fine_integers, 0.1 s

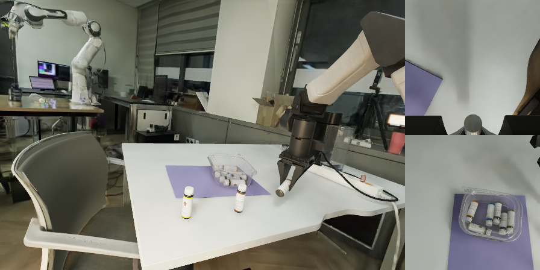R 375 -38 75, 6 -6 -100, -86 -52 -2, 20. Camera -80 371 307, 94 -28 -20, -26 -96 12
37535,-3751,7521,27123,-15324,1223,1998

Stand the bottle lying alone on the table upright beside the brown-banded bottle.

38331,-4399,8799,25506,-14838,4773,1386
